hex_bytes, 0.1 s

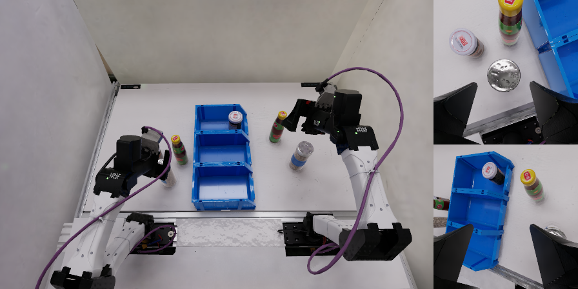R 249 664 476, -39 54 74, 90 41 18, 89. L -230 762 374, 24 70 68, 94 0 -34, 84. Camera 950, -2 86 51, 100 3 0

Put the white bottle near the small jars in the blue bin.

8188158197F885C7AA01F7D27F788380F7FC7F5083
